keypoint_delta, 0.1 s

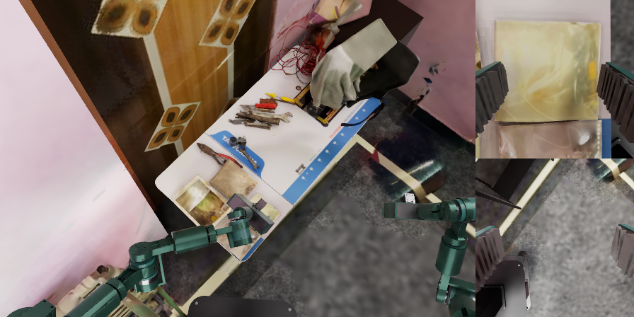R 522 1199 341, 1 97 26, 100 0 -7, 80. L 98 1369 387, 28 92 28, 73 -2 -69, 68. Camera 1430, 2 92 40, 100 -2 0

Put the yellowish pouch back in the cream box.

R500500500 L508493514506499500499499506
